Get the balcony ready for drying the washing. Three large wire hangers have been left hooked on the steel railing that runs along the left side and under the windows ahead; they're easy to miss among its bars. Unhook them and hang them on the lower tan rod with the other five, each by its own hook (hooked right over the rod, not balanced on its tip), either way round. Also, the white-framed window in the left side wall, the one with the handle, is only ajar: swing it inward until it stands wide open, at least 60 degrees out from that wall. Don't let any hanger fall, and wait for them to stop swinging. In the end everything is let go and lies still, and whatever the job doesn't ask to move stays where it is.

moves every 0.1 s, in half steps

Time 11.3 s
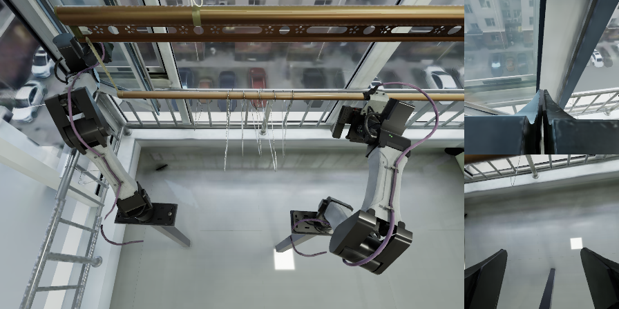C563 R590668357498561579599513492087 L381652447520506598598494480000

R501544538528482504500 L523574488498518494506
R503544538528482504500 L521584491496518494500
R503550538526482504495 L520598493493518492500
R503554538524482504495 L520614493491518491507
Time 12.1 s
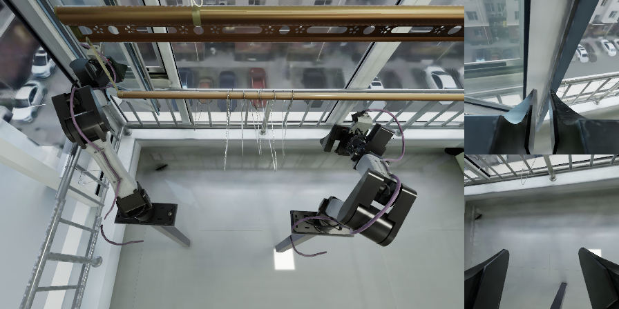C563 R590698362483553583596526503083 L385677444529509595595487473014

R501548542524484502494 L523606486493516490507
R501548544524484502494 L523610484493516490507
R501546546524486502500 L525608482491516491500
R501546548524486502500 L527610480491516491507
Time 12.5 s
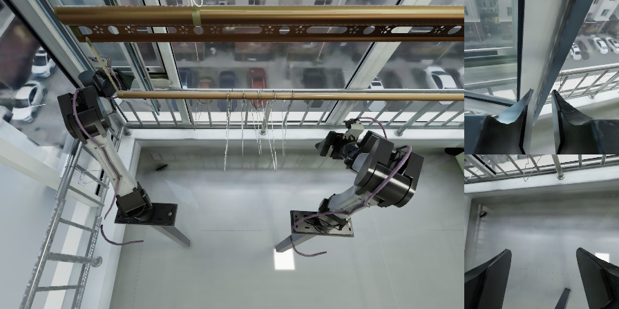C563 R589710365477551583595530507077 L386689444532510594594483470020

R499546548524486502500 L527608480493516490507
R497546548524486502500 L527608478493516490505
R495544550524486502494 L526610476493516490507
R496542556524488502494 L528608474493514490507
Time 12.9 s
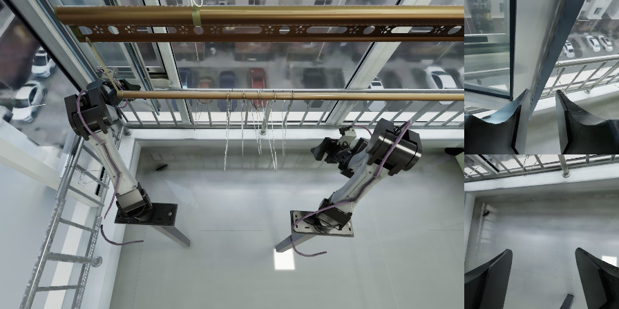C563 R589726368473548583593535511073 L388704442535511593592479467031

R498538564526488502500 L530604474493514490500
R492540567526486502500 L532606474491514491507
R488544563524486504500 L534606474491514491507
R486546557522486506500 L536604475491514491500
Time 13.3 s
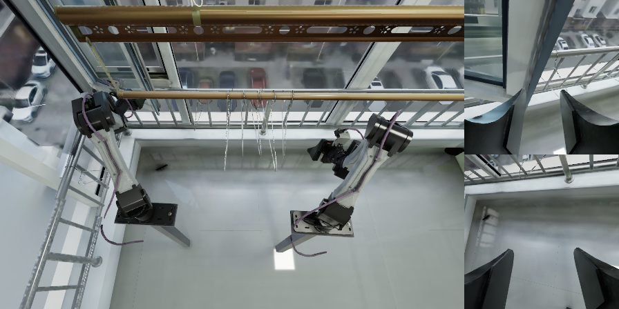C563 R589738375469543585592536515071 L390718440537512592591475467040

R480550555518488507494 L543602477493512490507
R476552554517488507494 L547598481493512492507
R471554552515490507500 L547592485495512492500
R466554554512492505500 L551586489496510494507
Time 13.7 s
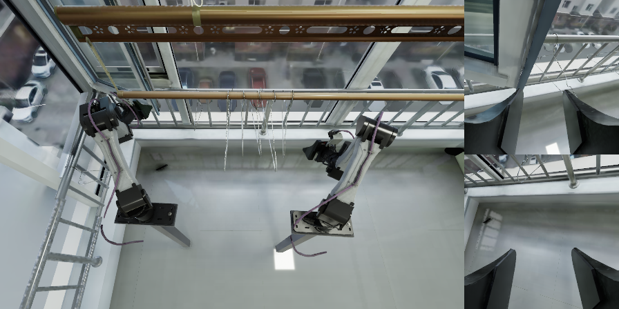C563 R587749383465539585591537520066 L393733437538515591590470467048

R464556555510494503500 L559584490496508496507
R462554555508496501500 L561584490494506496500
R462552557504500500495 L564584492492502499507
R460550559500504500495 L562584494488498501506
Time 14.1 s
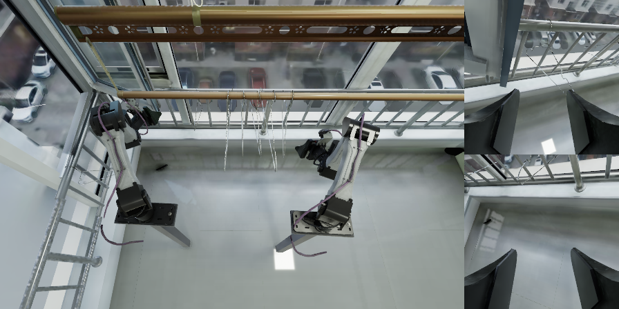C563 R581758391462537585590537524063 L401744436540517590588467466058

R458550561498506498500 L560584492488494501500
R454548563496508498500 L564582494486492503500
R454550559492510497500 L566584492484490505500
R454552555490512497500 L565582490482490505500
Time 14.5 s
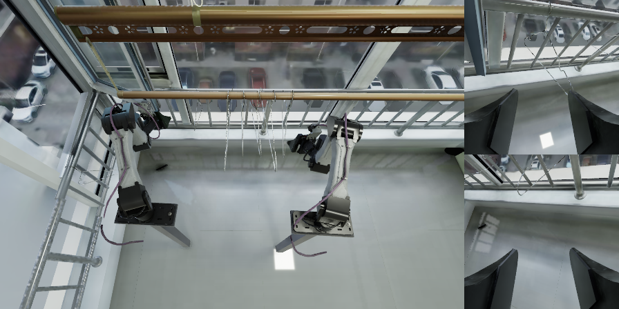C563 R574763401464536586591534524061 L409753435538522590590467471059

R451556553486514497500 L567578489480488507500
R449560552482516495500 L567580487476486508500
R451560549480516495500 L567580485475486510500
R449556550480516493500 L569586479471484510500
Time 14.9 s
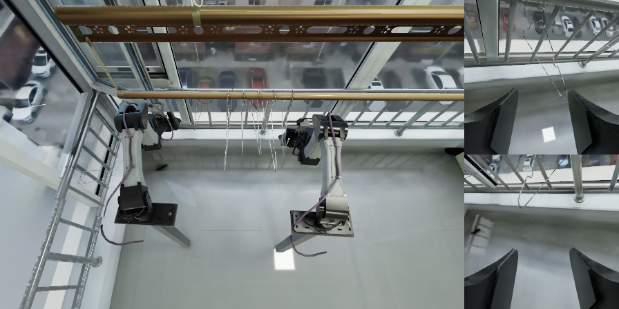C563 R564767414469540586593530520061 L421760436531530590593470478059

R453556545480518493500 L566590473467482510500
R457558539477518492500 L560590472467482510500
R469554522480514493500 L542578473470486508500
R477550514480514495500 L530572472472488508500
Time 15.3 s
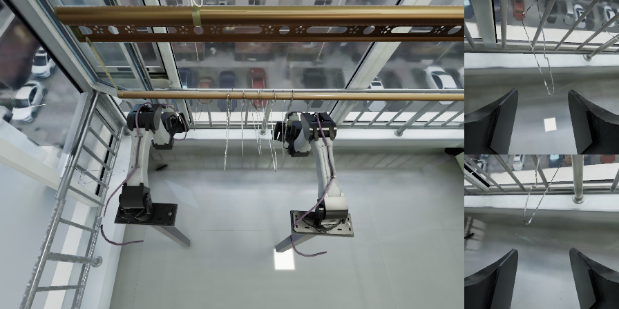C563 R556770422474545586595527514061 L432766435524539589595472486059

R483548509482512495500 L524570470474488508500
R483544509484512495500 L526566470476490506500
R478540507486508495500 L528564470476492506500
R480536503486506497500 L530560468478496505500
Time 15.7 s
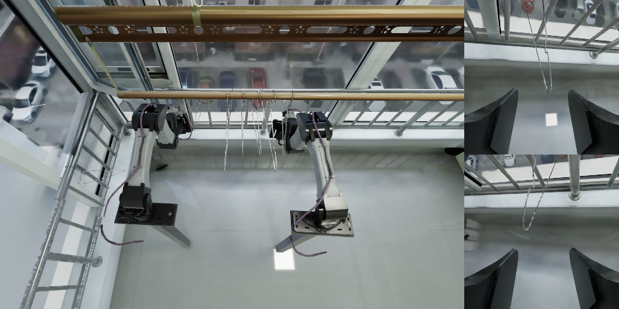C563 R554772426479549585596525510061 L434769435519544588596474492059

R484534503488506497500 L522558468480496505500
R486534501488506497500 L518556469480496505500
R484534501490506497500 L518556471480498505500
R484532497490504499500 L518552471482498503500
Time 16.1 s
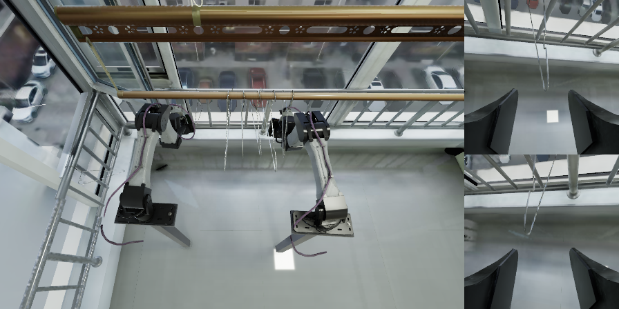C563 R552773428481551584597524507061 L436770435516547587597475496059

R486530495492504499500 L518550471484500503500
R490530495492504499500 L516552469484500503500
R492528495492504501500 L512550469484500503500
R492526495494502500500 L512546471486502503500
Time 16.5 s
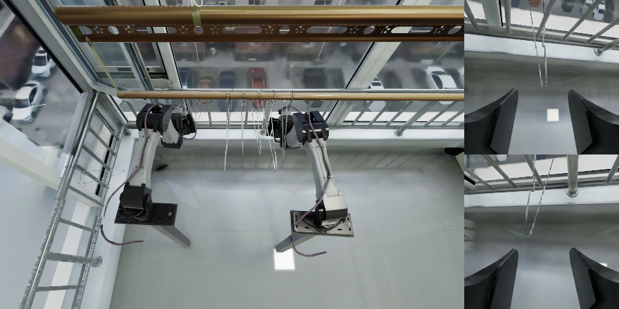C563 R551774428483553583597523506061 L438772434514549586597476498059

R491524493 L510544471486502503500
R491524493 L510542471486502503500
R491524493 L510542471486502501500
R491524493 L510538473488504501500
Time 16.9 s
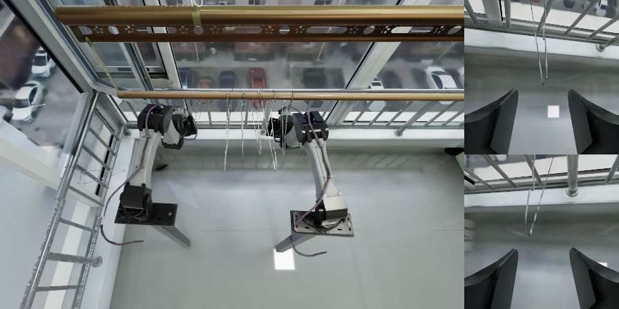C563 R551775428483553583597523505061 L438775432514552584597476498059

R493520492 L505524484492502501500
R496512494 L502510494
hold
R500496504 L502494504
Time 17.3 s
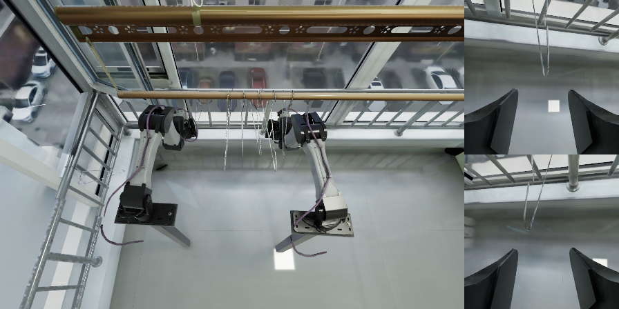C563 R550777427483555582597523504061 L439777431514554583597477499059

R500496504 L502496502
L502496502
L502496502
L502496502
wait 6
R498504506498498498500 L503508508496500504500
R497510510496496496500 L505518514490500507500
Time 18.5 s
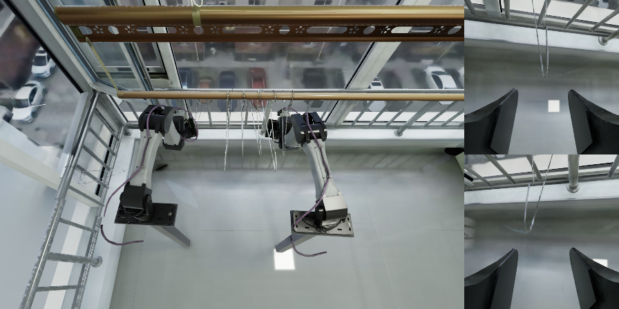C563 R550777428483555582597523504061 L439777432515554583597477498059

R493526520489492491516 L512534523477502516500
R490544523481486485516 L511556521464502525500
R487560519477482482518 L506570506450502533500
R485566509473480480509 L499580484441504540500
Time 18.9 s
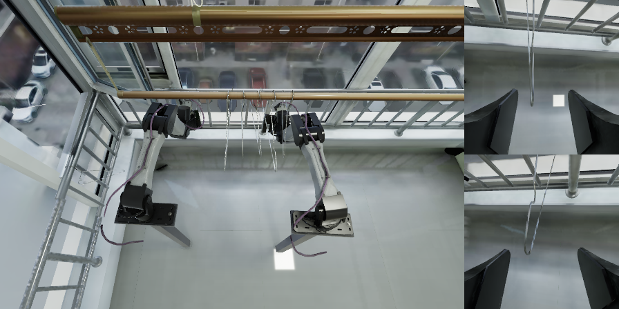C563 R549779437483557580598519507082 L445777442512562578599483498059

R486568499475484484507 L490584465443504540500
R490568495477488488500 L481584457446504538500
R492564495481492491500 L473590458456502529500
R492560501486494495500 L470592468465500522500
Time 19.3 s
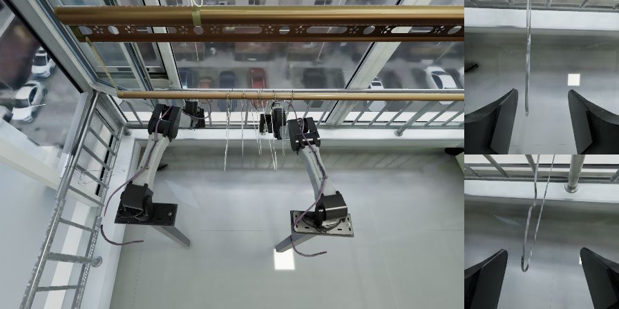C563 R547786441483563576598515510086 L446784444506574566600494498059

R492554503488494495500 L470590478475500518500
R492548505490494497500 L473584488481500513500
R494540498492494497500 L473568488485500511500
R493532492492494497500 L473552488487500511500
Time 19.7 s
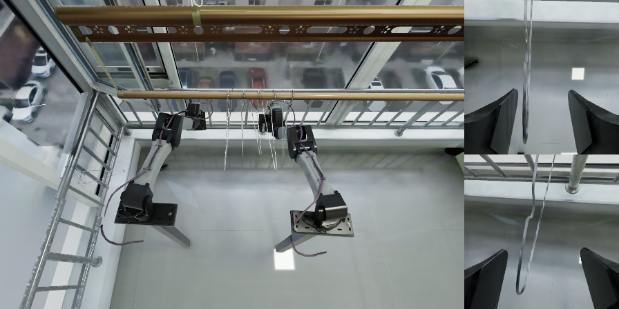C563 R546791444483564575598515510086 L446794446504578563600496498059

R497526486492494497460 L477536482487500511479
R497518486492494497460 L477524484491502509479
R495512488494496496468 L477520482491500509488
R495510492496496498491 L477520482491500509500
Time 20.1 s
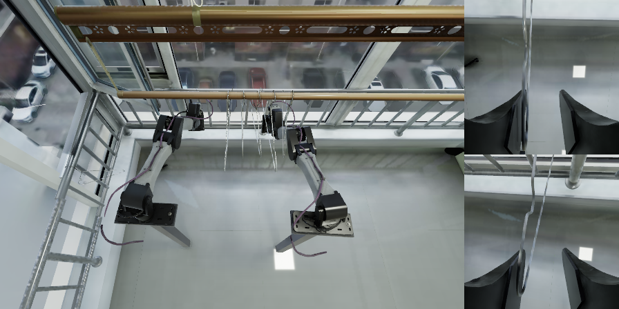C563 R546793443483566573598515510041 L446795446504579562600497498039

R496508494498496498495 L479520481491500509500
R498508494 L479518483493500509500
R500508494 L483516485494500506500
R500506494 L485514489496500504500
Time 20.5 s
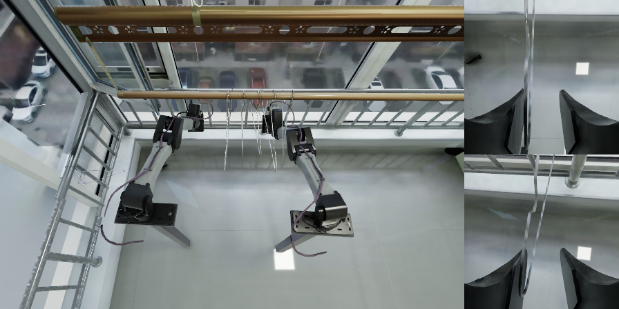C563 R546793443483566573598514511039 L445796444502580560600499498039

R498504496498498500478 L489512491496500504478
R498502498500498500478 L490508495498500502478
R498502498500498500487 L492502499500500500487
L496496504
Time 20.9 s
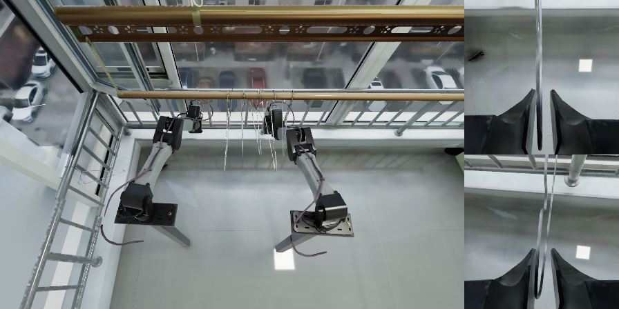C563 R546794443483567573598513512017 L444798443501581558600501497017

L498494506
L500494506
R498498500500500502483 L504494504502500498483
R498498500500500502483 L504494504502500498483
